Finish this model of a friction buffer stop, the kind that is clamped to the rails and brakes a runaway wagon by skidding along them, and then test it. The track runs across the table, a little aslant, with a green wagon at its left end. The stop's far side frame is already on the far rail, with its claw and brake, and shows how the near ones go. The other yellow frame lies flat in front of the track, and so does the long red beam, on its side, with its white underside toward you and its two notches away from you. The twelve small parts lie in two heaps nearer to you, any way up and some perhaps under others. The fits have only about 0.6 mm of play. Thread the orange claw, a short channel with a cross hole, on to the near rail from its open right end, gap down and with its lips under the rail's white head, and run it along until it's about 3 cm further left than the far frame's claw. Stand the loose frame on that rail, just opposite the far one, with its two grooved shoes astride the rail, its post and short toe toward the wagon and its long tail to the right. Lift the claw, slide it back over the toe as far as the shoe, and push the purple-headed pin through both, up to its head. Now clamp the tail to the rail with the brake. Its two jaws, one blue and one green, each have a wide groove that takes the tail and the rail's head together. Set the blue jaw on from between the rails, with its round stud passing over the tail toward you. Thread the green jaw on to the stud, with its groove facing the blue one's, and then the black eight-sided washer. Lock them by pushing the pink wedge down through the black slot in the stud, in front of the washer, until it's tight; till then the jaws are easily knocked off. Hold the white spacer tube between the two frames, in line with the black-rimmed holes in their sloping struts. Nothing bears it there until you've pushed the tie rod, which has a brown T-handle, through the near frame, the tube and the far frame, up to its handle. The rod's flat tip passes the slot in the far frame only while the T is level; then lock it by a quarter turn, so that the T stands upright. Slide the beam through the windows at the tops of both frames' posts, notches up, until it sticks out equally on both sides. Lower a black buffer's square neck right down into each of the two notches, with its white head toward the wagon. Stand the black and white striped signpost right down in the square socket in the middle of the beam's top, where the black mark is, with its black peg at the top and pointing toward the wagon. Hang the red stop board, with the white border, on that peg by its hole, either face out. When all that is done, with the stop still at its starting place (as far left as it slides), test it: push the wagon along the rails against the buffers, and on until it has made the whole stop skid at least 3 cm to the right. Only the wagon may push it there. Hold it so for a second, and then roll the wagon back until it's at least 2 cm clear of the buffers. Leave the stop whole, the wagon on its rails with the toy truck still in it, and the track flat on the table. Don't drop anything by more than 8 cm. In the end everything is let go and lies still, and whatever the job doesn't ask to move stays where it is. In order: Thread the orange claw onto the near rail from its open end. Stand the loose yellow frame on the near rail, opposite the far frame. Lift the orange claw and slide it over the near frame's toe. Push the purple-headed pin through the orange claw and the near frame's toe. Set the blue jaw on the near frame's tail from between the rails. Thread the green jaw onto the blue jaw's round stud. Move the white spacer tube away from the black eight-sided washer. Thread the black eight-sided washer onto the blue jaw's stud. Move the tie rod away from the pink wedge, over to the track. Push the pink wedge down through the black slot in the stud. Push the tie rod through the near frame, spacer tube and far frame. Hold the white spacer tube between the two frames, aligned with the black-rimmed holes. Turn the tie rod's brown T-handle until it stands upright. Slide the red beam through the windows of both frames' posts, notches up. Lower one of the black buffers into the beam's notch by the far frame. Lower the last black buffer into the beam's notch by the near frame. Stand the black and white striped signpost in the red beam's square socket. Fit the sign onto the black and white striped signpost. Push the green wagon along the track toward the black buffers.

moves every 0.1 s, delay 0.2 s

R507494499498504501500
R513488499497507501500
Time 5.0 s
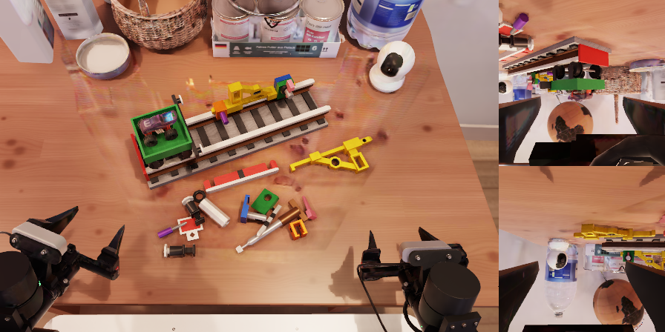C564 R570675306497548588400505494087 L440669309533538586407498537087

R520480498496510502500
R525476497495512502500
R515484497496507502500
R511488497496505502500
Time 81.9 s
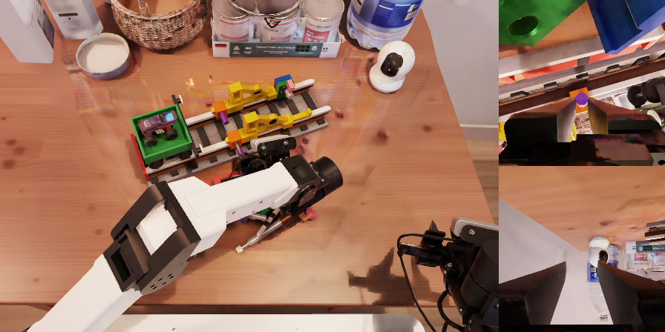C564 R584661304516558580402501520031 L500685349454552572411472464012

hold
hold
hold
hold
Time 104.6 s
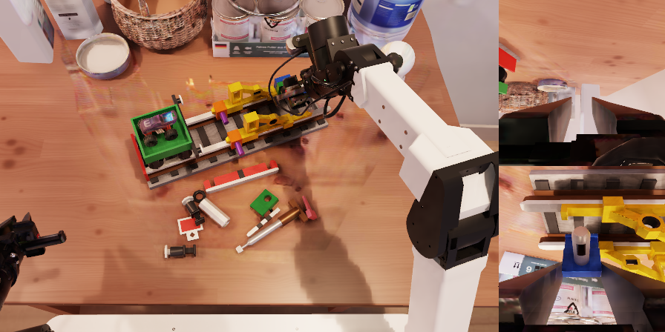C564 R531670378483586548407502463036 L411661306483558580402501478020

R499513502
R498509502
R497509501
R498510500
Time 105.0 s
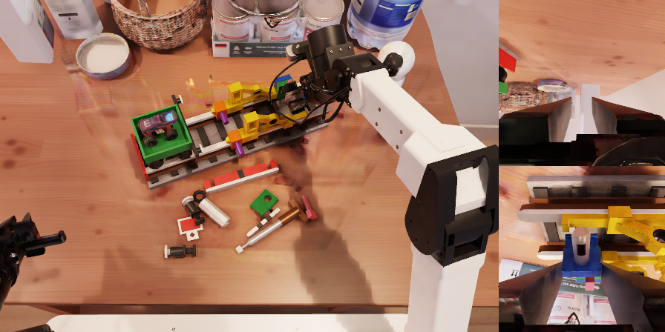C564 R532675379483586548407502463036 L411661306483558580402501478020

R498511500
R498511500
R497508500
R497505500
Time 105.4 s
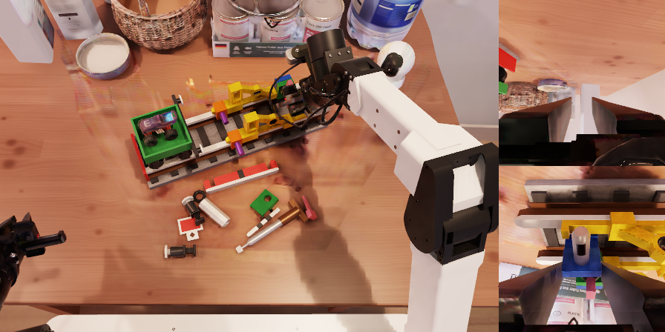C564 R532678379483586548407502463036 L411661306483558580402501478020

R498504500
R498503500
R498503499
R497503499
R498502499
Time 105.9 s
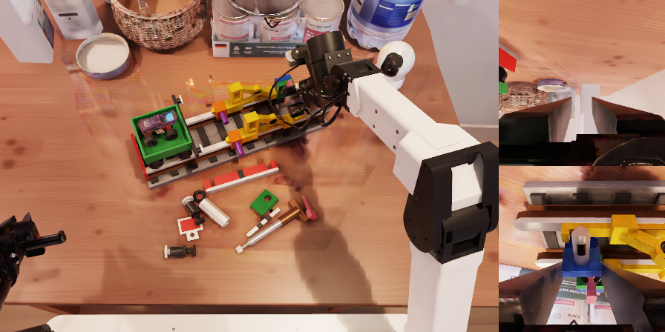C564 R532679379482586548407502463036 L411661306483558580402501478020

hold
hold
hold
hold
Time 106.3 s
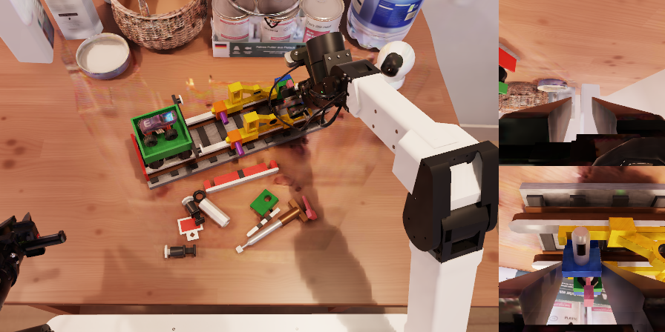C564 R531679379481586547408501461036 L411661306483558580402501478020

R497501498
R495501496501500501490
R495501496
R496499497
R498497497502501502490
R500498496
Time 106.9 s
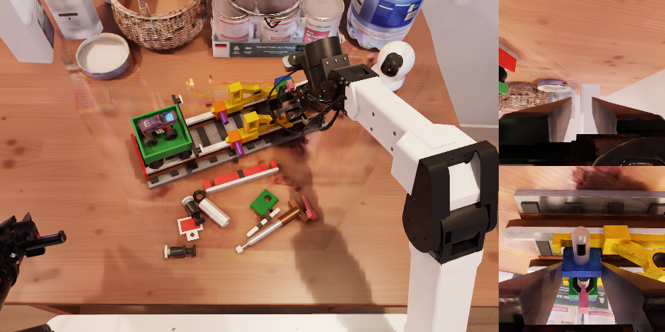C564 R531681378481586547408501460036 L411661306483558580402501478020

R501499496
R502499495
R503500495
R503500495
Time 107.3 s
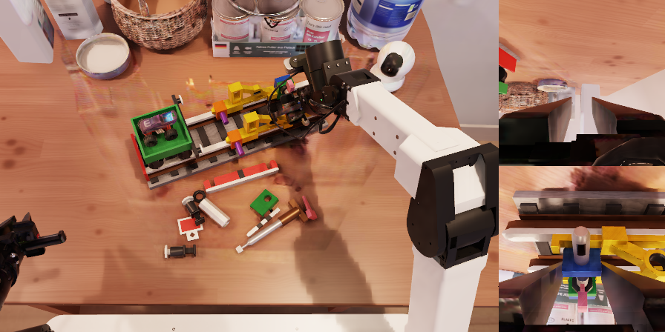C564 R531681377480585548408500461036 L411661306483558580402501478020

R502500497
R502500498
R501500498
R501500498
